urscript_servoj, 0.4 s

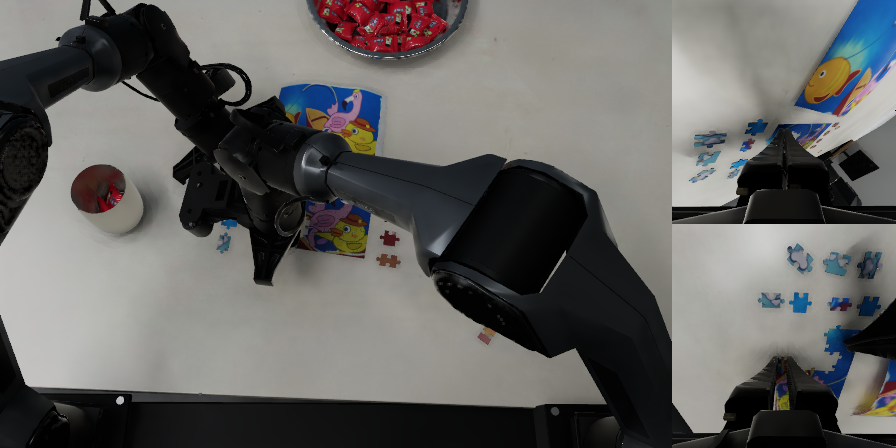R joints 55 131 -94 2 58 -30, 243 66 16, -2 -3 -100, 99 -13 -2, 12. L joints -10 122 -78 -36 63 -11, 330 96 17, -22 -56 -80, 36 -81 46, 0. Camera -1 -4 704, 36 1 -93, 2 -100 0
servoj([0.9628, 2.2868, -1.6420, 0.0362, 1.0201, -0.5302]) # right
rq_move(225) # right
servoj([-0.1713, 2.1368, -1.3588, -0.6236, 1.1080, -0.1988]) # left
rq_move(255) # left

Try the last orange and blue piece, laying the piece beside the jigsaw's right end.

servoj([0.9237, 2.2027, -1.5417, 0.0365, 0.9934, -0.5696]) # right
rq_move(255) # right
servoj([-0.1763, 2.1380, -1.3493, -0.6059, 1.0905, -0.1986]) # left
